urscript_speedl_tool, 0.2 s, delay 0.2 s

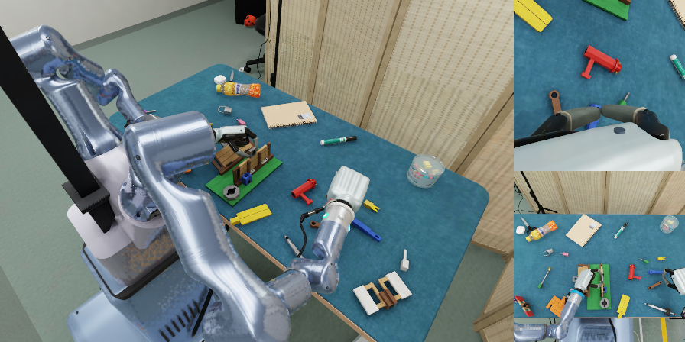R 203 616 505, -16 82 55, 47 -43 77, 0, tips -6 84 129, -3 110 135, -12 86 85, -30 85 81, -49 91 78. L -17 675 707, 67 49 -55, 64 -1 77, 30, tips -8 69 134, -6 122 142, 5 86 86, 23 87 81, 41 93 79. Camera 780, 0 73 68, 100 0 0

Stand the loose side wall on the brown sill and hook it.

speedl(in_tool([0.000, 0.000, 0.000, 0.00, 0.00, 0.00]), a=5) # right
rq_move(255) # right
set_thumb([0.000, 0.000, 0.000]) # right
set_index([0.000, 0.000, 0.000]) # right
set_middle([0.000, 0.000, 0.000]) # right
set_ring([0.000, 0.000, 0.000]) # right
set_little([0.000, 0.000, 0.000]) # right
speedl(in_tool([-0.002, 0.004, 0.005, 0.00, 0.00, 0.00]), a=5) # left
rq_move(255) # left
set_thumb([0.000, 0.000, 0.000]) # left
set_index([0.000, 0.000, 0.000]) # left
set_middle([0.000, 0.000, 0.000]) # left
set_ring([0.000, 0.000, 0.000]) # left
set_little([0.000, 0.000, 0.000]) # left
